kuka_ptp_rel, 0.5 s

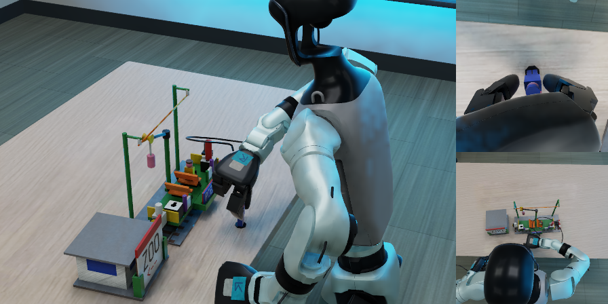R joints -42 -48 64 -4 -58 -21 -5, 186 -36 38, -1 1 -100, -9 100 1, 32, tips -12 62 127, -11 101 125, -47 42 56. L joints 43 69 -19 -8 -2 -32 32, 60 184 59, -6 -82 -57, 100 -7 0, 0, tips 8 77 122, 7 83 124, 46 40 54. Camera -291 1056 861, 37 -79 -50, -91 -42 0

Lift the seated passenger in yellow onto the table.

R: PTP_REL {A1 -0.44, A2 -7.44, A3 -5.13, A4 -15.90, A5 8.20, A6 2.31, A7 10.69}
R: GRIP(39.1)
